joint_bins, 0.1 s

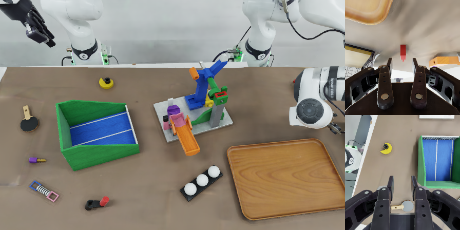R joints -12 -31 0 -124 18 84 -117, 350 -394 340, -11 32 -94, 95 31 0, 30. L joints -21 16 15 -119 34 105 40, 467 566 63, -38 61 -70, -85 -53 0, 39. Camera 1030 -45 896, -58 3 -82, 2 100 2

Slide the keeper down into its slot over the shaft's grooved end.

128 128 128 128 128 128 128 87 129 128 127 128 128 128 128 115
